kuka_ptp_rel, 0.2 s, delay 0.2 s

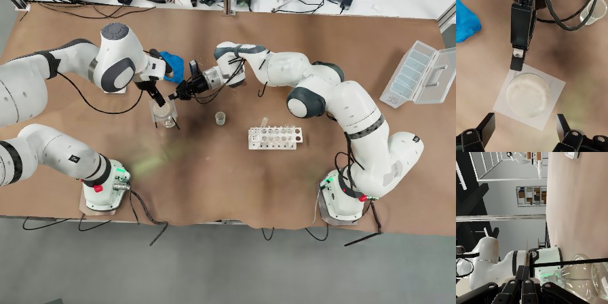R joints 43 65 8 -69 97 107 -45, 335 247 130, -51 86 0, -1 -1 -100, 3. L joints -25 -33 -17 -158 -12 129 17, 274 284 224, 3 -4 -100, -74 -67 0, 75. Camera -227 -6 1080, 32 0 -95, 4 -100 2

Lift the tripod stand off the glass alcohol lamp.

R: PTP_REL {A1 -2.62, A2 -1.63, A3 -0.43, A4 -3.29, A5 -1.08, A6 -2.48, A7 -1.15}
R: GRIP(0.2)
L: GRIP(75.2)
